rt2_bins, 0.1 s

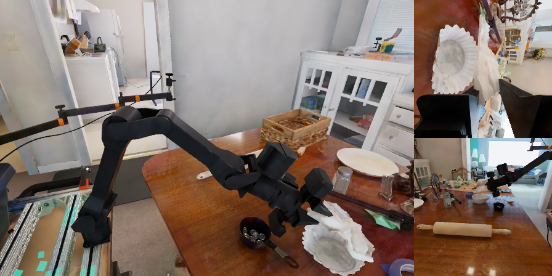R 525 -235 138, 79 -44 -43, 38 -20 90, 19. Camera 151 -478 524, 30 84 -46, 94 -33 1

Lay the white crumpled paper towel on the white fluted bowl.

0 128 128 124 127 126 128 255
